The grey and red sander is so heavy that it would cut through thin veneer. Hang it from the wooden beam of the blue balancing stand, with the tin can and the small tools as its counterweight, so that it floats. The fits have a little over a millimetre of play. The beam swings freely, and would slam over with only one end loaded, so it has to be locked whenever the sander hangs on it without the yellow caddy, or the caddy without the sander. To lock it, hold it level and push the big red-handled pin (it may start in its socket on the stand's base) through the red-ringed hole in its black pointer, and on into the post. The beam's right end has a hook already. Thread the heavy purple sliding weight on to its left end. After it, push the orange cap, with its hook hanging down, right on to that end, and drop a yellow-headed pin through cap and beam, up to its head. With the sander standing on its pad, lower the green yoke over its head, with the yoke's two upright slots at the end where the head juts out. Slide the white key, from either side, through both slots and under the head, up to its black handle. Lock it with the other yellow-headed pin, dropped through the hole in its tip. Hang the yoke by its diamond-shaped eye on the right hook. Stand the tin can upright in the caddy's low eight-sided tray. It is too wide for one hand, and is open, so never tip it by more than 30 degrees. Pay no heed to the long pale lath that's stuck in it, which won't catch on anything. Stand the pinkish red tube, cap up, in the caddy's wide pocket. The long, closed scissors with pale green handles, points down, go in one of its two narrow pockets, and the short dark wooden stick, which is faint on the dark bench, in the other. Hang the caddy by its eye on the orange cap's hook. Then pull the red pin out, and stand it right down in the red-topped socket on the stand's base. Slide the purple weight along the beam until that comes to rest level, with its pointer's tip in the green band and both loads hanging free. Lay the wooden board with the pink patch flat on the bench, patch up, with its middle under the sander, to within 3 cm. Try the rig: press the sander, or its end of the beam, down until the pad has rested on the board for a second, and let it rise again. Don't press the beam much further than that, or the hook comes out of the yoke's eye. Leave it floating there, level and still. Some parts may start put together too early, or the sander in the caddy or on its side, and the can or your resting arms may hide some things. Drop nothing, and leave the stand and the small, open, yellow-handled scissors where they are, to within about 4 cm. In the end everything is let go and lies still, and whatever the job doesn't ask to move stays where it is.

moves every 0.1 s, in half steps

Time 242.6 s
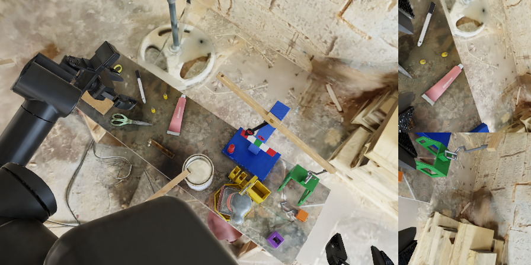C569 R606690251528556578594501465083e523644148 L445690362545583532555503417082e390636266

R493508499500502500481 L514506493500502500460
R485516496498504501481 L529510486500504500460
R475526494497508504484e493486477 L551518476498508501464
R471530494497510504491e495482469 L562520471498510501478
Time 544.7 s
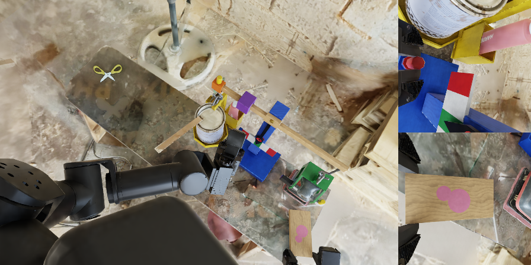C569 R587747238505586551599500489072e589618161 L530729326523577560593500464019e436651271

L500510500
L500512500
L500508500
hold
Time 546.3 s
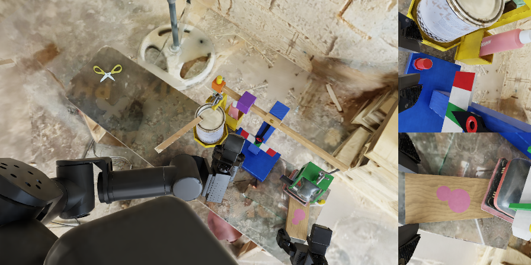C569 R586749252513585550597500475072e586625169 L528722320523576560593500464032e430651272

R504498538502510499490 L467470482502506499500
R503500540500512500490 L446466492504508498500
R501498544502510499490 L443472496503506501500
R503496540501508497490 L445476499502506499500
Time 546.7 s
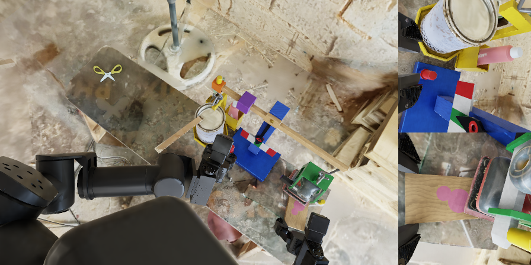C569 R586749261517585550595500468072e584629174 L519715318527575561591500459032e418647275

R504500536499510498490 L438472505503508496500
R502498543502510499490 L426472508504508498500
R505498529502508499490e485516511 L451480503502506499500
R505500524500508500490e485516511 L453480502502506499500
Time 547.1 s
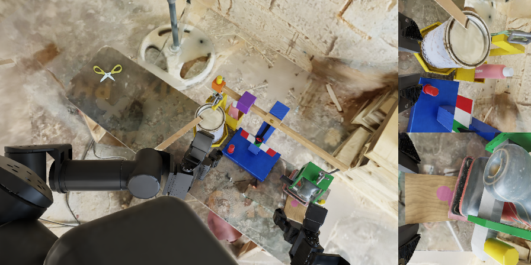C569 R586749267520584550593500463072e582632177 L509710319531573561589500455032e406642277

R502502528500510500490 L442472503504508498500
R499500536500510500490 L428470507506510499500
R501498526500506500490 L451482503502506499500
R505500515 L451482503502506499500
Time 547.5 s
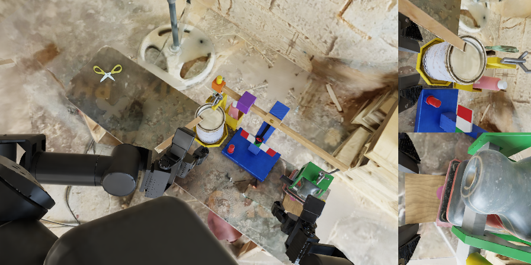C569 R585749273523584548590500457072e579635181 L498705321535571561587500450032e394633280

R505506506499502498490 L442472503504508498500
R503508507 L428470507504510500500
R503504507 L453480502502506499500
R504500503 L451480503502506499500
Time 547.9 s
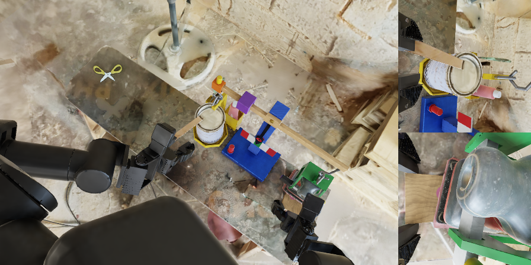C569 R585750274524584548590499457072e578636183 L487699322541568561584499445032e383619284

L443474500504508498500
L427472505504510500500
L451482499502508499500
L456484501503506501500
